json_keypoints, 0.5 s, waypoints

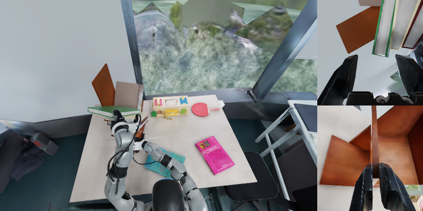R 408 191 186, 59 72 -36, 67 -19 71, 9. L 343 214 525, 85 43 -29, -44 29 -85, 52. Camera -43 20 1044, 65 0 -76, -4 -100 -3
{"right": {"points": [337.3, 104.6, 229.8, 397.9, 194.2, 175.7, 417.7, 188.6, 196.6]}, "left": {"points": [240.6, 162.6, 560.4, 327.4, 224.8, 494.7, 359.0, 203.6, 556.3]}}

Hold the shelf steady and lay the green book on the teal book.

{"right": {"points": [337.3, 104.7, 229.8, 401.1, 193.3, 179.0, 414.6, 189.5, 193.3]}, "left": {"points": [243.2, 161.0, 562.7, 330.0, 222.8, 496.8, 361.7, 201.2, 557.5]}}
